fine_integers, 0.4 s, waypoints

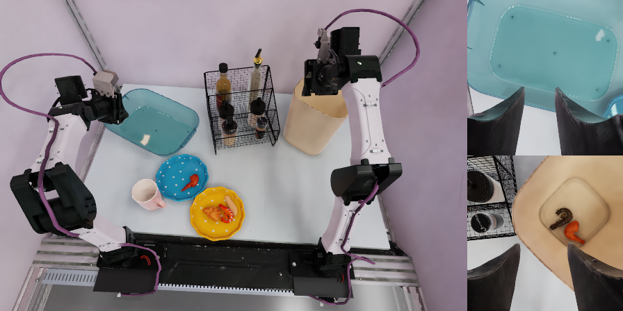R 478 -247 302, 68 11 -73, 13 -99 -3, 48. L 431 386 206, 78 -20 -59, -24 -97 1, 30. Camera -114 -8 864, 51 0 -86, 4 -100 2
47805,-24676,30215,-28426,-1754,-11281,4837,43115,38566,20650,26792,-3275,13640,3029

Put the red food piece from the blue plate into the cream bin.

42138,-15445,29887,-28223,-1813,-11810,4930,43121,38552,20628,26799,-3255,13632,2944
